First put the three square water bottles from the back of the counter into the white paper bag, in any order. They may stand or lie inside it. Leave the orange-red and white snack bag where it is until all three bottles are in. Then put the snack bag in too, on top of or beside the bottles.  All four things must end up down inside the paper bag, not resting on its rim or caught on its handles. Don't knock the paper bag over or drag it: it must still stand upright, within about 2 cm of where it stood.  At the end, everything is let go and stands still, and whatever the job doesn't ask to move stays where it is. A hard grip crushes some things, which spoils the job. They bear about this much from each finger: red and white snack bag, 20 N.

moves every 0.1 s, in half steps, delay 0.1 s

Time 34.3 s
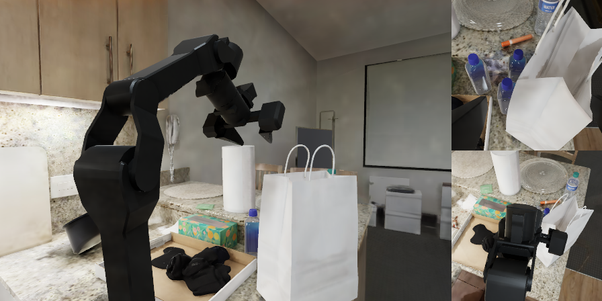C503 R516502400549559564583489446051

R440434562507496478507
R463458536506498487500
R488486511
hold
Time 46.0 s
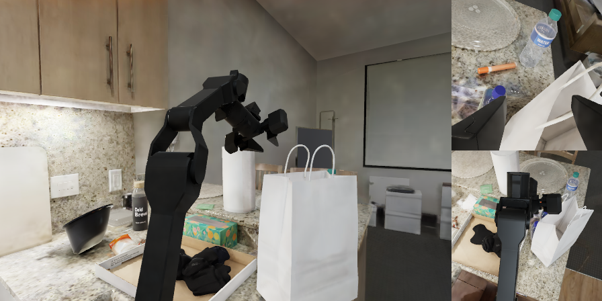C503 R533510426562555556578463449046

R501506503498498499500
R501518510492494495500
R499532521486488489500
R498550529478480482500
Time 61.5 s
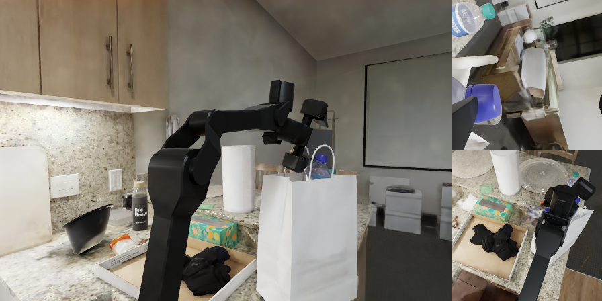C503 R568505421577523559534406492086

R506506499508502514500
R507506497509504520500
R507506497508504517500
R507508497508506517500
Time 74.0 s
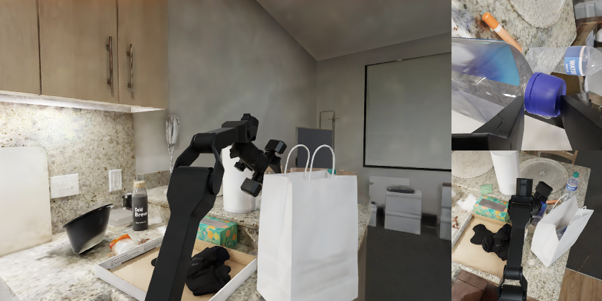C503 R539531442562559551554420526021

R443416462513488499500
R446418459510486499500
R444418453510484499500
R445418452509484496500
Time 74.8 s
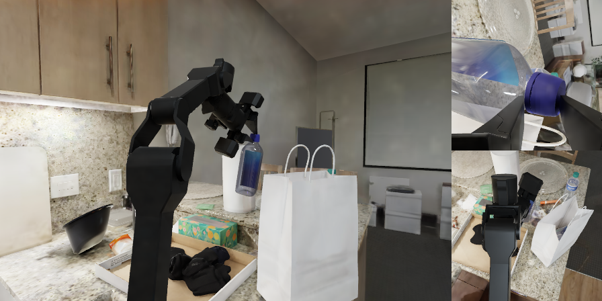C503 R519498423552547571544414525021

R476424426505484482500
R482426423506486480500
R493428420504488474500
R500430417502490471500
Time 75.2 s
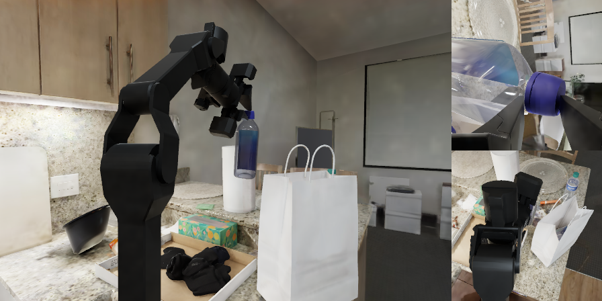C503 R516483408551538578529408526021

R508432415500494467500
R513434416499496464500
R516438418497500463500
R517442424496504462500
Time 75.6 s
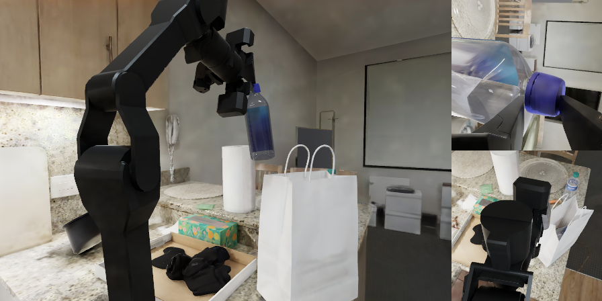C503 R518470392555526579505404527021

R509468456498502477500
R503488483500500493500
hold
hold
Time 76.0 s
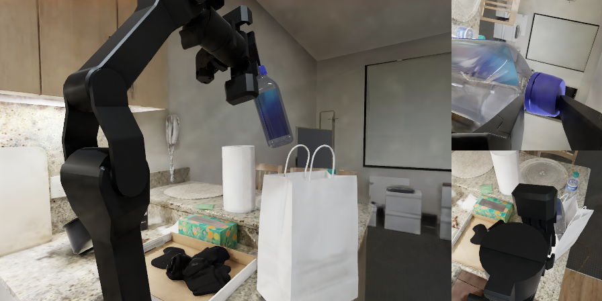C503 R520466386559521578496404529021

hold
hold
R513508513501504503500
R547530539503514514500
R592566572506528528500
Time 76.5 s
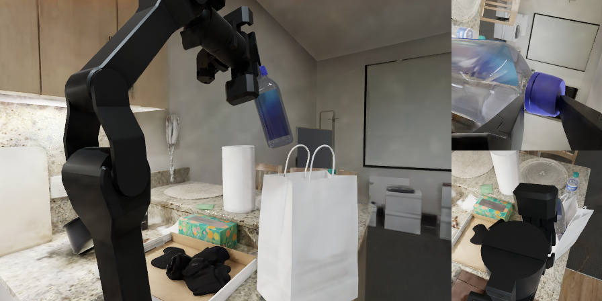C503 R523467389560522577500404527021

R626604593509540539500
R640634597511546542500
R637646583515548540500
R623646563515546533500
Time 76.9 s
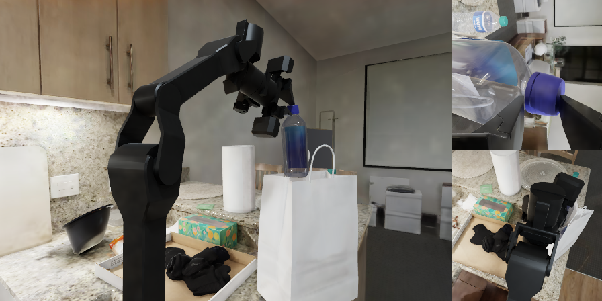C503 R549493407573536558533407515021

R597626542513540525500
R558582520508526514500
R524534508504510505500
R504504500
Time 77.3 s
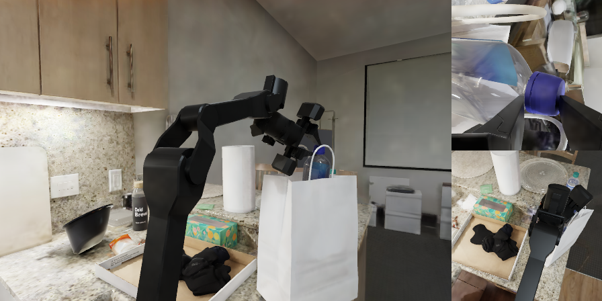C503 R562511412579541545545411502021

hold
hold
hold
hold
R500500500500500500524
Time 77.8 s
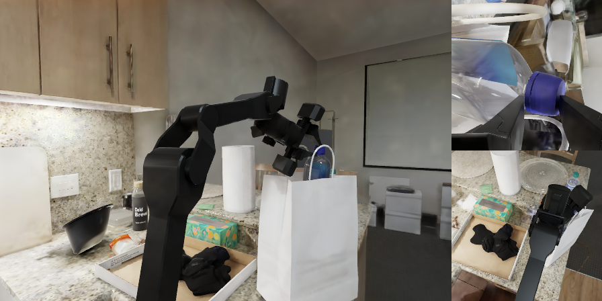C503 R562511412579541546545411502025

R500500500500500500524
R500500500500500500516
hold
hold
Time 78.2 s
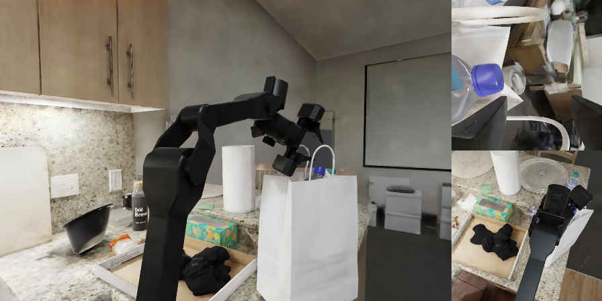C503 R562511413579541546545411502044

hold
hold
hold
hold
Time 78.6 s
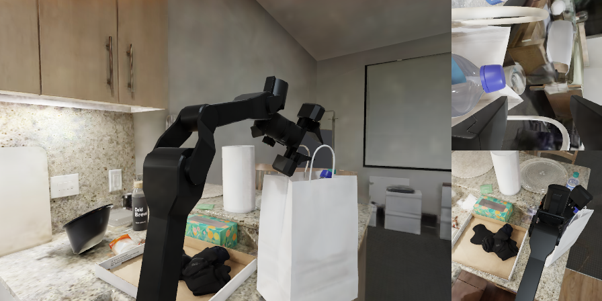C503 R562511413579541546545411502044

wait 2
R510492506500500496540
R518488513502500489540
R519490514503500488529
R518492516503498488507
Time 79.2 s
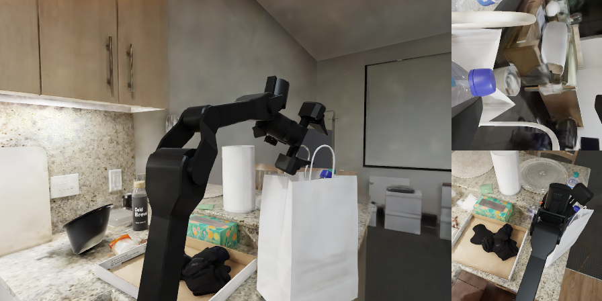C503 R565509414581536547540408501087

R519488519504496486500
R518490516502498485500
R513492517506496480500
R509492520508496476500
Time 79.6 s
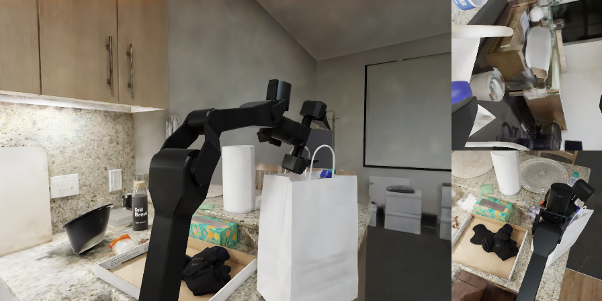C503 R568507418583525549530405499086

R506496513505496484500
R497506505502498485500
R492512502502498482500
R491514506502498482500
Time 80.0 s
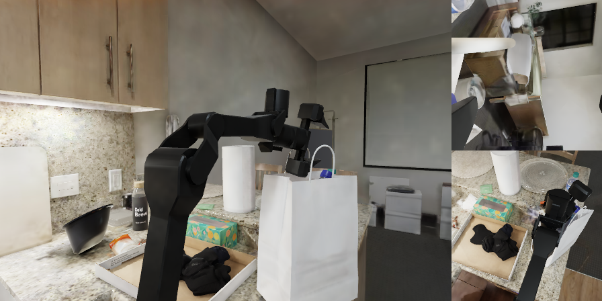C503 R568507420584513552517402497086

R494514501499500490500
R497514498500500496500
R495512497499500494500
R497512498
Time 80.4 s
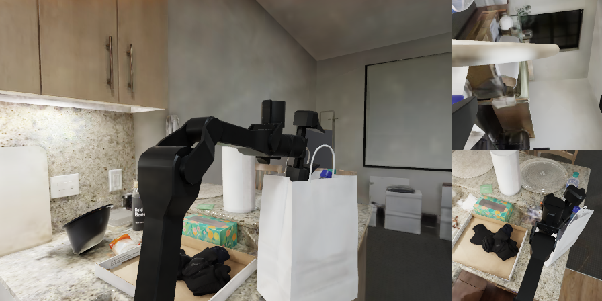C503 R567510420585508552511401496086

R497510498498502496500
R497508498
R496508500499500497500
R498508499
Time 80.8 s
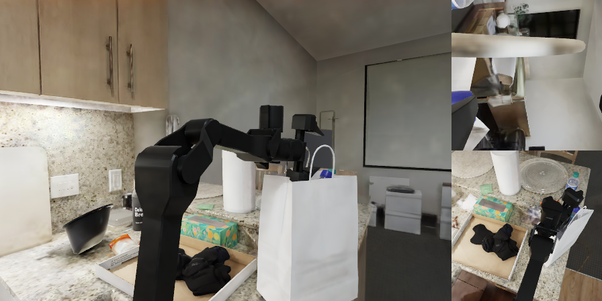C503 R567511419585507551509400497086

R498510499
R498508499498502499500
R499508497
R498510499499500497500
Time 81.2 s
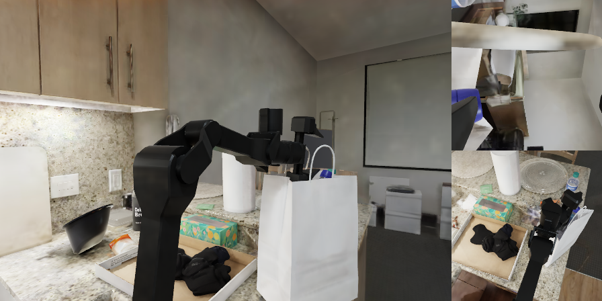C503 R566513419586506551508400498086

R498510499
R498510499498502499500
R499508497
R497508498497502498500
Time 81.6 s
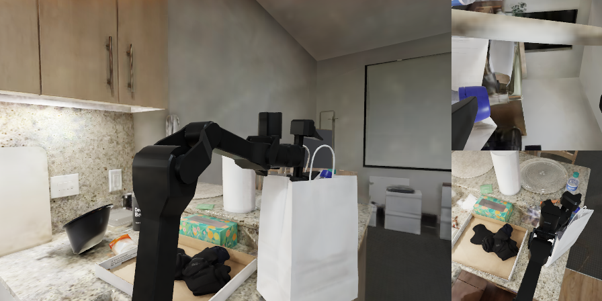C503 R566514418586505550507400498086

R498508499
R498506499
hold
hold
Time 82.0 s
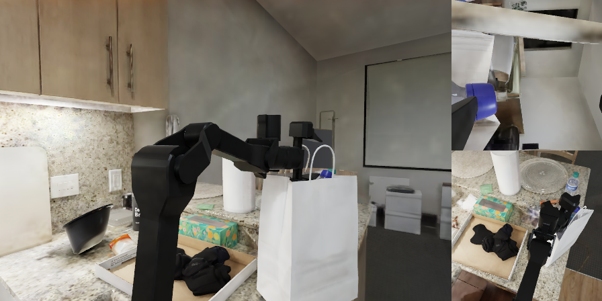C503 R566515418586505550506400500086

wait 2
R502504501
R502506501
R502508501499498502500
R501512503
R499508502
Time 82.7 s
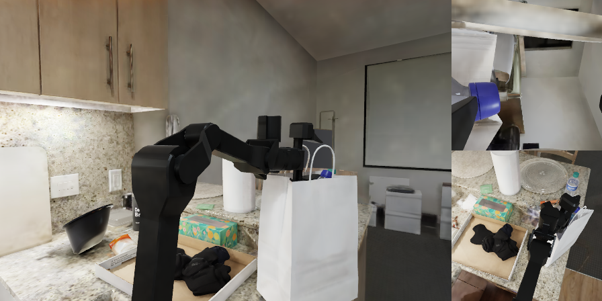C503 R566517418586506550506400500086

R499510502
R502508501
R501508506499496502500
R500508507498494503500
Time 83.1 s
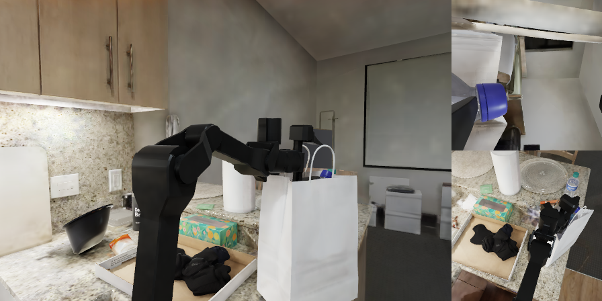C503 R566518418586506551506400500086

R500506507498494503500
R499508509497494505500
R502508508497494505500
R500506507498494503500
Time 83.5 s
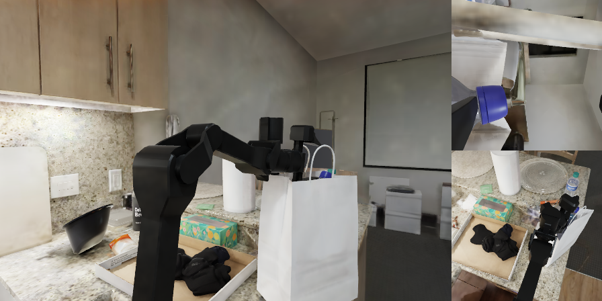C503 R566519420583510554510401503086

R500506507499494502500
R499504509499492502500
R499504509499490502500
R500504507499492502500
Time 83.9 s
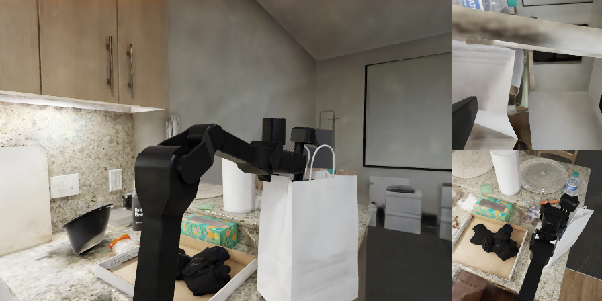C503 R566520421580511559511401504086

R499502509501492503500
R499504509499492502500
R498500506500492500500
R500504507499492502500
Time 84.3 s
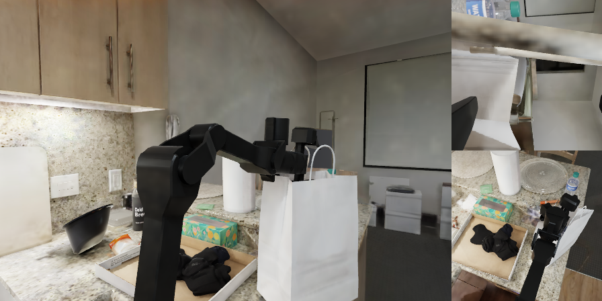C503 R566521423577512563512401504086

R499504509499492502500
R499502509501492503500
R500502507499492502500
R499502509499490502500
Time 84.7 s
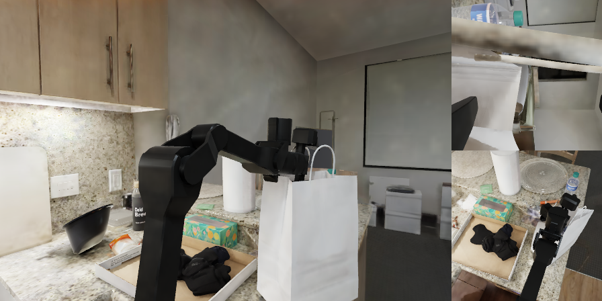C503 R566521424573514567514401505086

R499502509500492500500
R500502504
hold
hold
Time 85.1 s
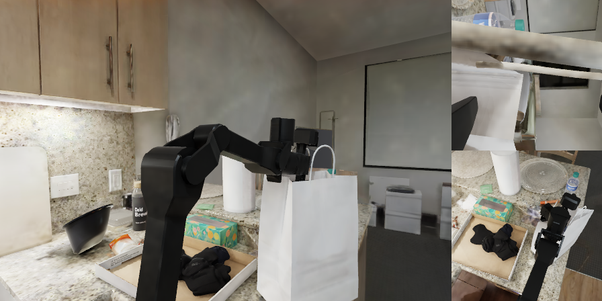C503 R565522425570514570514401505086

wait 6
R501476498503502499500
R503450499507504500500
R505426492509508501500
R506420490508510503500
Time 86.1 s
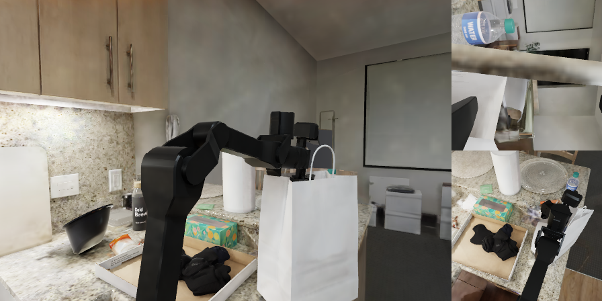C503 R566513425572511568513401502086

R502426482503510514500
R497436479500510526500
R487460475499508532500
R481484478499506532500
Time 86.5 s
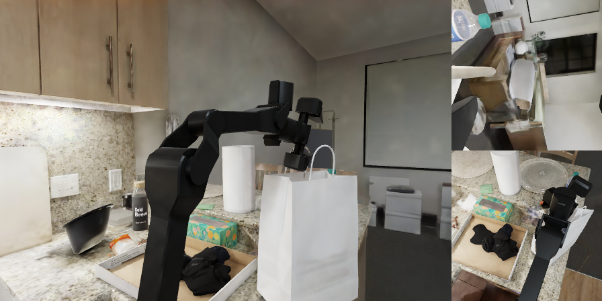C503 R565500421575521563527404499086

R485498486500504523500
R484502488501504522500
R479506489503504525500
R477504488503504525500
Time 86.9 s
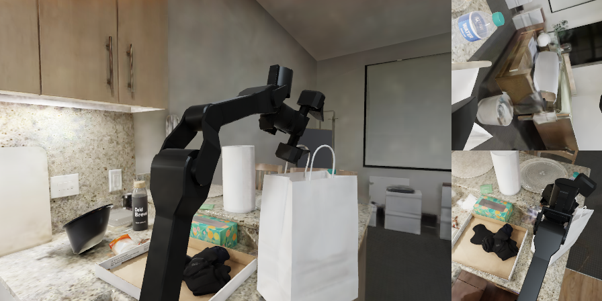C503 R562501418572534561544410498086

R477502488505504522500
R474504488505506522500
R474506488507506523500
R474504488508506524500
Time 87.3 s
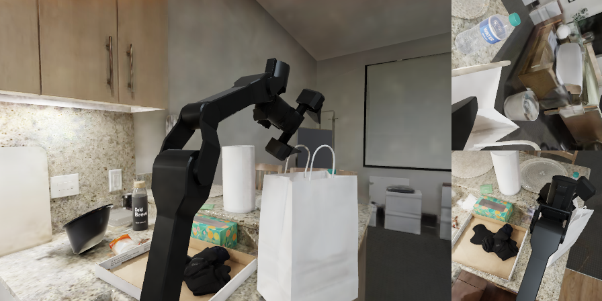C503 R556502416568543560557418494086

R473506490508506524500
R473504490508506524500
R473504490509508522500
R473506490509508522500
